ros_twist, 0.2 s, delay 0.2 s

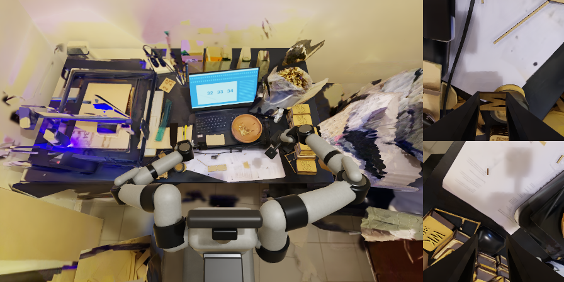R 422 -280 145, 3 1 -100, 70 72 2, 31. L 407 174 54, 1 1 -100, -96 -29 -1, 29. Camera -106 21 1218, 47 2 -88, 3 -100 -1

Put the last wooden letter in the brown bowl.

right_twist: {linear: {x: 0.000, y: 0.000, z: 0.000}, angular: {x: 0.00, y: 0.00, z: 0.00}}
right_gripper: {position: 0.032}
left_twist: {linear: {x: 0.001, y: 0.003, z: 0.000}, angular: {x: 0.00, y: 0.00, z: 0.00}}
left_gripper: {position: 0.000}
